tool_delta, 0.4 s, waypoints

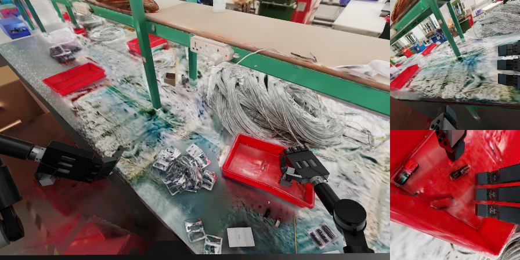R 387 742 421, 6 99 -11, -54 -6 -84, 50, tips -112 -60 134, -114 -118 135, -90 -137 135, -66 -156 128. L -424 570 422, -31 35 89, 95 5 31, 114, tips -111 41 144, -161 174 130, -136 197 129, -109 215 122. Base. Camera 768, -1 72 69, 100 1 0

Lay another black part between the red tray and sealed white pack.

R499497511500499500499t500500500i500502494m500501495r500500500 L500500500500500500500t500500500i500500500m501499500
